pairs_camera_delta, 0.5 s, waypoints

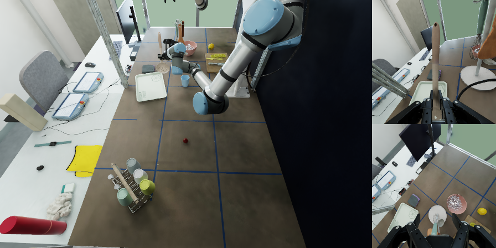R -137 -1017 1321, -20 49 85, 80 -42 43, 88. L -193 -529 1277, -50 -15 85, 87 -16 48, 17. Camera 999, -1 -58 -81

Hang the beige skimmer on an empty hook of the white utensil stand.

R: position x=+9 y=+5 z=-39 rotation rx=-1.0 ry=+1.4 rz=+6.5 | L: position x=+21 y=-20 z=-6 rotation rx=+3.7 ry=-1.0 rz=+0.1 grip=-17
